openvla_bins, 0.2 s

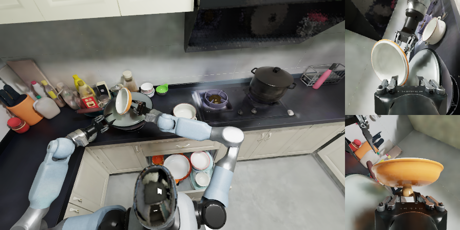R -273 -81 971, -80 -42 42, 36 -91 -22, 29. L -358 11 908, 55 -49 68, 22 87 44, 43. Camera 933, -3 -66 -75

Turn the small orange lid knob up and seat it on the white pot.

159 123 123 154 152 114 0 126 135 117 128 128 128 108
